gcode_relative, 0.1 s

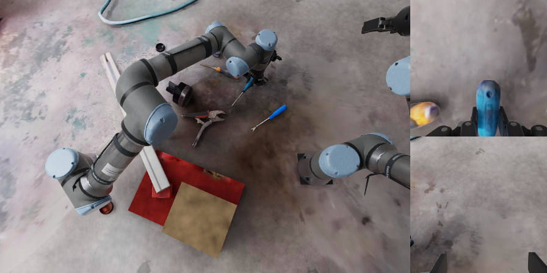R 372 -554 431, 48 2 -88, 0 -100 -2, 88. L 408 -235 36, 0 1 -100, -63 -77 0, 25. Camera -143 -21 1060, 27 0 -96, -1 -100 -1

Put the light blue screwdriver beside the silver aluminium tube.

T2 G91 G1 X0.1 Y0.1 Z16.9 A0.0 B0.0 C-2.5 S0.0
